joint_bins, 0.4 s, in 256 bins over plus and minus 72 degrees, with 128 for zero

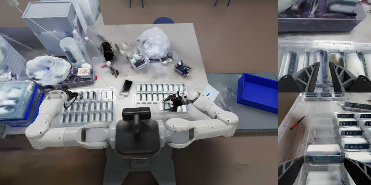R joints -49 -10 14 -95 39 -15 52, 306 -230 66, 3 76 -65, 100 -5 0, 72. L joints 79 3 -52 -86 -92 30 -8, 414 522 109, 54 -6 -84, 2 -100 8, 18. Camera -164 -14 1232, 46 0 -89, -3 -100 -2

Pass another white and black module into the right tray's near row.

128 127 128 130 127 127 128 102 128 126 128 129 130 127 128 62
